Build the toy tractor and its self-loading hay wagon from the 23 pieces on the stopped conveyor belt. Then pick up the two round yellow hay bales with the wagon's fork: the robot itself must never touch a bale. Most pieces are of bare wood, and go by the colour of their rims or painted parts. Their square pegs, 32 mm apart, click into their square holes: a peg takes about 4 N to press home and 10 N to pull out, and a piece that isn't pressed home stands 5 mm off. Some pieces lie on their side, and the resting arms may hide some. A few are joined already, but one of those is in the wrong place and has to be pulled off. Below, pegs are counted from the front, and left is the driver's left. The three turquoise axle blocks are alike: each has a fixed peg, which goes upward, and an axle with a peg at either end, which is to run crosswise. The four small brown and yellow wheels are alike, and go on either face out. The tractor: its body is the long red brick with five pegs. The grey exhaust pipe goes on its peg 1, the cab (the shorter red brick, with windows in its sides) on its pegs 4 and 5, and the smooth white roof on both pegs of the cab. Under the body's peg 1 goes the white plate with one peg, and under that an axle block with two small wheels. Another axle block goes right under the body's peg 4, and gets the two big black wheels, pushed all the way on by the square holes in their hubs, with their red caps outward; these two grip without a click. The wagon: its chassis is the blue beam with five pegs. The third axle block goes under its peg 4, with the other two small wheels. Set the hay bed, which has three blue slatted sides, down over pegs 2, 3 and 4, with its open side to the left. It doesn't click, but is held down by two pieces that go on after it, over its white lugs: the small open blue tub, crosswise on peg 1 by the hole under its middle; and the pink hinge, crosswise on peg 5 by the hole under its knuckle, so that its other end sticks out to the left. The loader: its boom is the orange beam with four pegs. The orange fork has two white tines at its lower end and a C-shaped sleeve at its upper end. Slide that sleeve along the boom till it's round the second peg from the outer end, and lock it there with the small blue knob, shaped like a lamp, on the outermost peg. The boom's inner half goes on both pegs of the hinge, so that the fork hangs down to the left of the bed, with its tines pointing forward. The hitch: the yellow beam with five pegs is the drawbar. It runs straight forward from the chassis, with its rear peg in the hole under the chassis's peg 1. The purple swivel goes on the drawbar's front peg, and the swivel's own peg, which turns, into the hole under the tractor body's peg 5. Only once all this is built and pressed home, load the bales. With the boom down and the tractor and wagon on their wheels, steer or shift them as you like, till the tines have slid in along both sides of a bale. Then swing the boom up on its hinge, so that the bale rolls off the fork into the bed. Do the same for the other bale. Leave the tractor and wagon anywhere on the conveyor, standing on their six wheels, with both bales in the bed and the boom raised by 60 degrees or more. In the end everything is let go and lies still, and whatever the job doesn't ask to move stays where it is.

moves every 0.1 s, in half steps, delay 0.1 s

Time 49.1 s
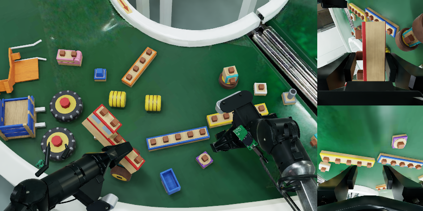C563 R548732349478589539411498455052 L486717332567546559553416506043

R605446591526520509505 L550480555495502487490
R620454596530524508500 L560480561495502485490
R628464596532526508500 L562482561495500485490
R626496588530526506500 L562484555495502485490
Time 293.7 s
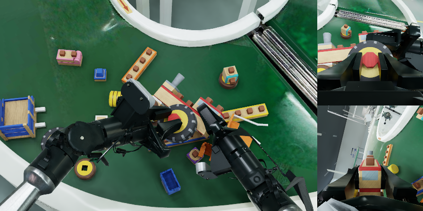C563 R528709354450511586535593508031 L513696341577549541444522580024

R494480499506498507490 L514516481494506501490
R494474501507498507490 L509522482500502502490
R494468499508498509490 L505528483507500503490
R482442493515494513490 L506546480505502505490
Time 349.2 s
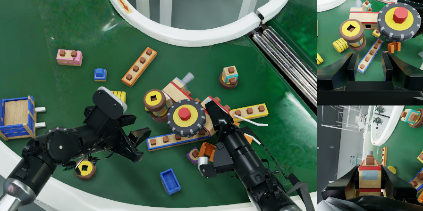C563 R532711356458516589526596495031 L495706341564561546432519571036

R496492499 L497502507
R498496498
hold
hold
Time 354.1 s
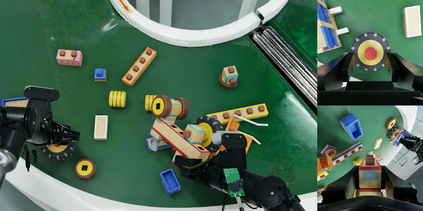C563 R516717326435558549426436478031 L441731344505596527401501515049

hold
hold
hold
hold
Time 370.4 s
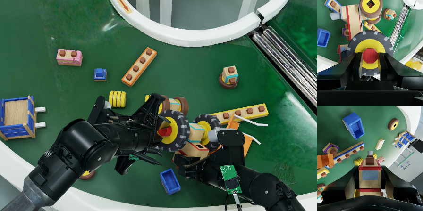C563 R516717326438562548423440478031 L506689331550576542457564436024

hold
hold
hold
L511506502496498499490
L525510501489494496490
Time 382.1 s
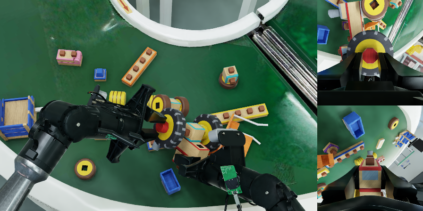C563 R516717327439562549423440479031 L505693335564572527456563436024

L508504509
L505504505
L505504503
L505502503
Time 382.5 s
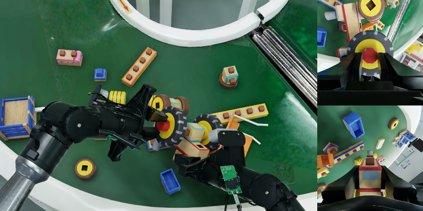C563 R516717326439562549423440479031 L506693336565571528456565438024

L505502503
L505502503
L502502502
hold
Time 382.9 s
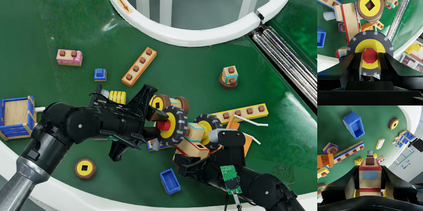C563 R516717326439562549423440479031 L506693336565570529457566438024

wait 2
R500500502 L504502501500502502490
L509504502
R500498500 L511508506
L514510507
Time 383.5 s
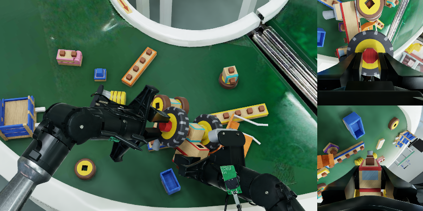C563 R516717327439562549423440479031 L507694335565570528456565439024

R498496500 L511508504500502502490
R498496500 L508506498
R498494500 L504504499
R498494500 L502504500
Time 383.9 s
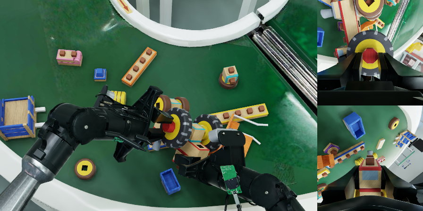C563 R517717327439562549423440479031 L509695335565570528455566439024

R498492500 L504506491498502502490
R498490502502500502490 L508510480
R498492502 L507508482
R496490503 L505508485
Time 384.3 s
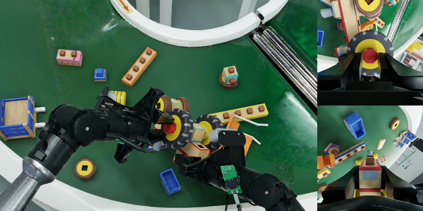C563 R517718327439562549422440480031 L509695335565570528455566440024

R499486506504500501490 L499516486495504503490
R502480510507502503490 L496524482493504506490
R502482510507502503490 L496524482493504506490
R502482510507502503490 L497520484493504506490
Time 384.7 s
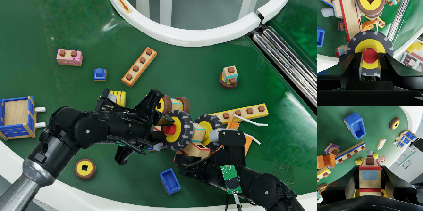C563 R517718327439562549422440480031 L509695334565570529455566440024

R500482508505502503490 L502516481493506506490
R500484508 L507514476493506504490
R500484508 L505514476493506504490
R500484508 L506516478493506504490
R494490499502498502490 L514502481494506501490
R486498491500494500490 L521490483498504498490
R486498491 L519490482498504498490
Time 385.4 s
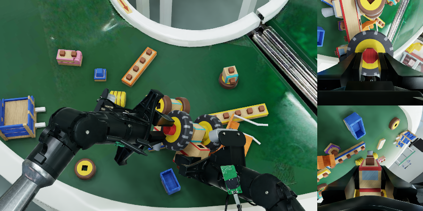C563 R517718327439562549423440480031 L509695334565570529455566440024

R488496492 L519492482496506499490
R491492496502496500490 L516498480496504499490
R492490500502498502490 L514504479
R492490500 L514506479
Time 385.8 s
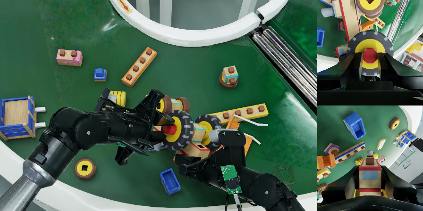C563 R517718327439562549423440480031 L509695334565570529455566440024

R491490498 L514504479496504499490
R489486496 L512512477500496502490
R487484497504496501490 L510520478505490503490
R487484497504494501490 L510518480502492502490
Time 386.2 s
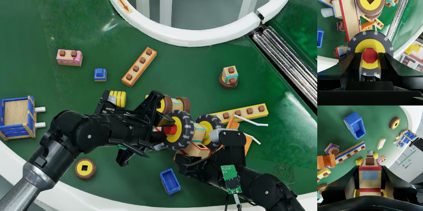C563 R517718327439562549423440480031 L509695334564570533457568440024

R487484497504494501490 L509516482
R465474477507486503490 L516524480497500505490
R442464459509476504490 L524534477499502506490
R426458446511470504490 L530538475499502506490
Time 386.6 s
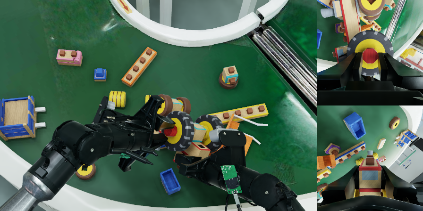C563 R517718327439562549423440481031 L509696333562568538460570441024

R418450441511466504490 L533544471497504507490
R411442433513460505490 L536548468497504507490
R415442436515460505490 L536546468487504505490
R420440439517460503490 L537542472476504501490
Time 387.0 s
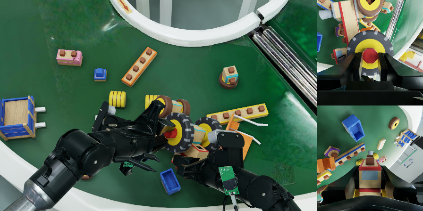C563 R516718326439562549423439483031 L509696333560567543460572443024

R420440437517460503490 L537540474476508501490
R420440437517460503490 L538540476480510502490
R442452455516468501490 L531530481488510502490
R457460468514474499490 L526524487494506501490
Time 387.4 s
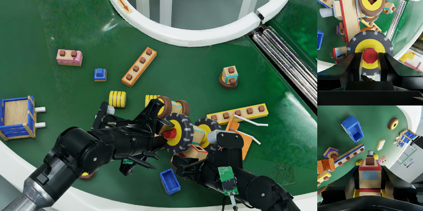C563 R515719326439562549423438484031 L509696333560568541461570440024

R469466478514478497490 L523518491496504501490
R476470484512480498490 L521514494498504500490
R476470484512480498490 L521516494
R481474488510484498490 L517512494
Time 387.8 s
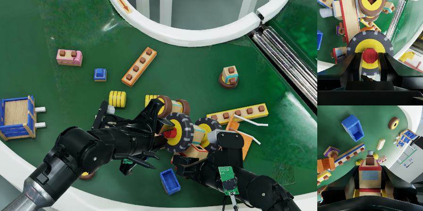C563 R516718326439562549423439483031 L509696333561568541462570440024

R485480489508488498490 L514510497498502502490
R488484490508488498490 L510510498
R493484493506490499490 L508508498498502502490
R495488495506492499490 L506504501500500502490
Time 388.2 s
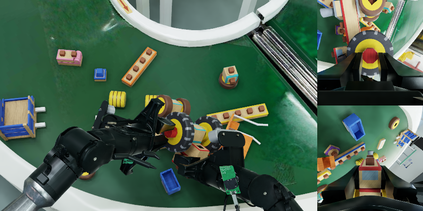C563 R516718327439562550423439481031 L509696333561568541462571440024

R497490496504494499490 L504504501
R500492498504496499490 L503502504
R500494498 L501500504502500502490
R497492496 L503500504
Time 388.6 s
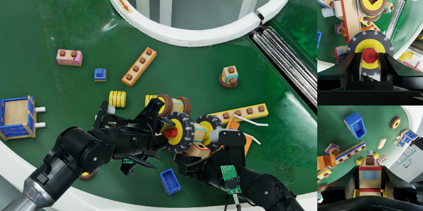C563 R517718327440562550422440481031 L510696333561568541462571440024

R497492496 L503502504
R495494497 L501502504
R495494495 L501502504
R495492495 L503502504
R495494495
R495494497
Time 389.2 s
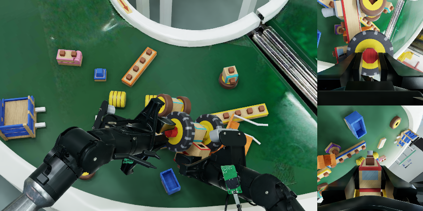C563 R517718327439562550422440480031 L510696333561567542463571440024

R495494495
R495496495
R495496495
R495496495 L489494498
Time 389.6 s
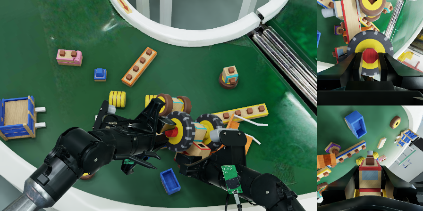C563 R517718327439562550422440480031 L510696333561567542462571441024

R497496496 L481488496
R498496498 L478486494
R498496498 L476484491502496500490
L475482489506492499490
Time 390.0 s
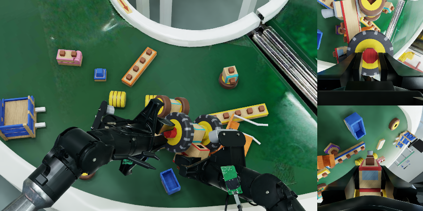C563 R517717326438562549423440478031 L509695332561568541462571440024

R503500504 L477482488508488498490
R507506505 L477486488510488500490
R507506505 L478484492512488500490
R507506505 L479482496512486498490
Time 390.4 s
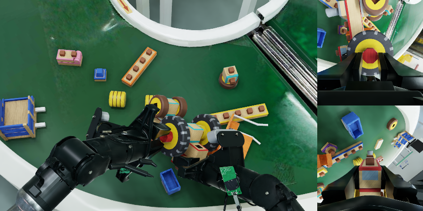C563 R516716326438561549423440477031 L507694329558567545464572440024

R507506505 L482482500512488498490
R505506505 L485484505510492498490
R505506503 L488486509508496498490
R502504502 L490488510508498498490
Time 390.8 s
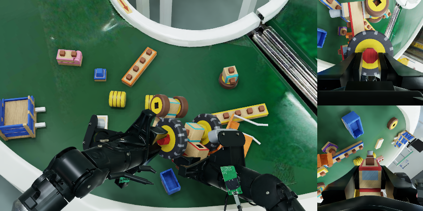C563 R516716326438561549423440477031 L506693328557566549466573441024

R502506502 L490488510508498498490
R502504502 L490488510506498499490
R502504502 L492490510506498499490
R502504502 L493494507
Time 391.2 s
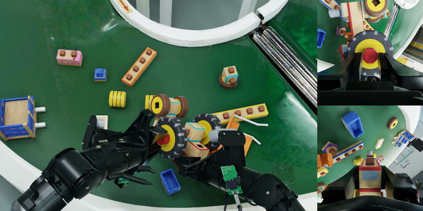C563 R516716327438561549423440478031 L505692328557565550467574441024

R502504500 L495496505
L496500503
hold
hold
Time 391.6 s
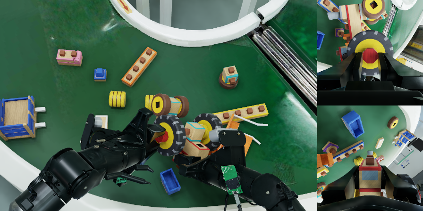C563 R516717327438561550423440478031 L505692329557564552468575443024

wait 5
R498500500 L510502500496496499490
R498500500 L519504502491494496490
R498498502 L522506506487490495490
L524510505487490495490
L515514505487492497490
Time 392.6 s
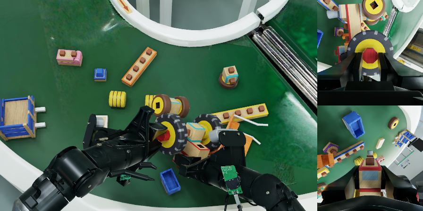C563 R517717327438561549423440478031 L506692330556565552471574439024

R498496500 L507516507489494498490
L505510505494496499490
L505504503496496499490
L504500501
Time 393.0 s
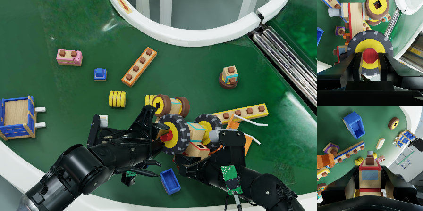C563 R517717327438561549423440479031 L507694330555566551473572436024

R498496500 L504500501
L504500501
L504500501
hold
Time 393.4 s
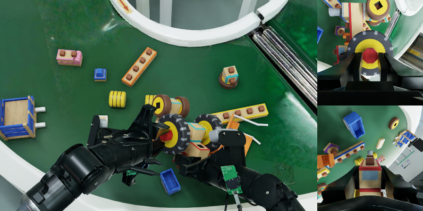C563 R517717327439561549423440479031 L507694331555566551475571434024

hold
hold
hold
hold
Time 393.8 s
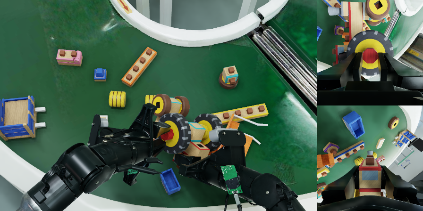C563 R517717327438561550423440479031 L508694331555566551475571434024

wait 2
L502504500
L506506501500502502490
L511508502
R498498498 L513510503
R496498499 L509504504
R495498497 L506500507
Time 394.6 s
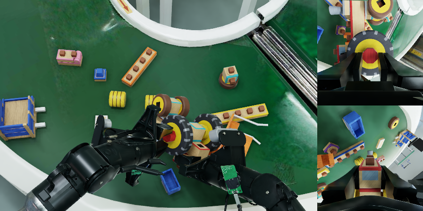C563 R517717327439561550423440479031 L509696331554567550473570434024

R495498497 L506500507
R495498497 L506500507
R495498495500496500490 L502498512
R492498491 L500496518
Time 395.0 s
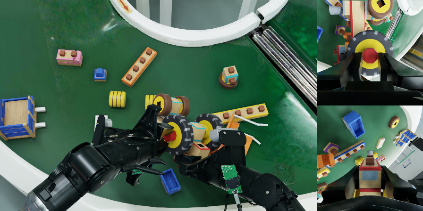C563 R517717327439561550423440480031 L509696331554567550473570434024

R492500491 L499498516
R492498491 L500498512
R487502486500492498490 L505492513503498495490
R481506479498490498490 L509482514505498493490
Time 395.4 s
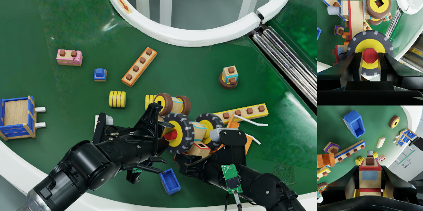C563 R517717327439561550423440480031 L509695332555567550472571435024

R482506481498490498490 L507484515503498493490
R484506483498492498490 L505488513503498493490
R486504482498492500490 L501494514
R486502482500492500490 L499498516504498497490
